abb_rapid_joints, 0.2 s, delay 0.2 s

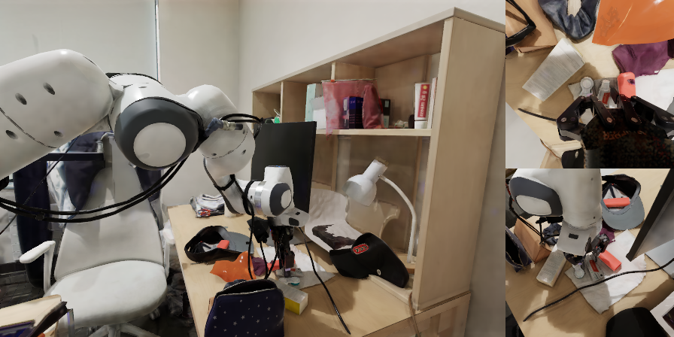R joints -17 58 30 -82 -41 136 51, 733 78 27, 10 -4 -99, 36 93 0, 40. Camera 226 -487 469, 55 83 -14, 84 -55 2
MoveAbsJ [-16.8,58.1,30.2,-82.0,-40.7,135.7,50.9], vmax, fine, tool0;
g_MoveTo 40.1;

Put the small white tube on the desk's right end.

MoveAbsJ [-16.4,58.8,30.5,-79.6,-40.3,134.3,49.8], vmax, fine, tool0;
g_MoveTo 32.4;
